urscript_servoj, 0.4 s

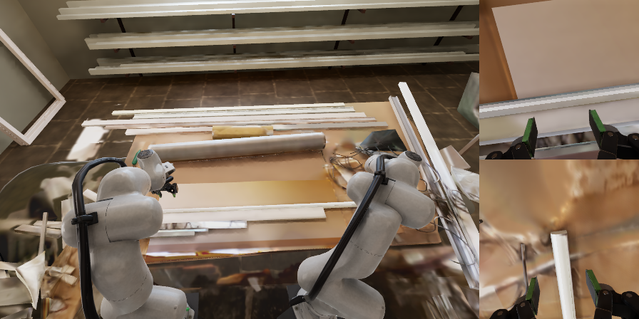R joints -32 34 -15 -102 13 135 39, 462 -777 87, 1 1 -100, -100 3 -1, 65. L joints -10 12 17 -130 -6 140 15, 531 375 128, 0 0 -100, -4 -100 0, 70. Camera -111 -1 1145, 65 -3 -76, -7 -100 -2
servoj([-0.5624, 0.5940, -0.2665, -1.7748, 0.2195, 2.3500, 0.6826]) # right
rq_move(67) # right
servoj([-0.1704, 0.2052, 0.2979, -2.2609, -0.1001, 2.4511, 0.2607]) # left
rq_move(51) # left

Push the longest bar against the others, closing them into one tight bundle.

servoj([-0.5400, 0.4783, -0.2986, -1.7545, 0.1721, 2.2111, 0.7118]) # right
rq_move(52) # right
servoj([-0.1766, 0.1363, 0.3060, -2.2317, -0.0581, 2.3580, 0.2258]) # left
rq_move(50) # left
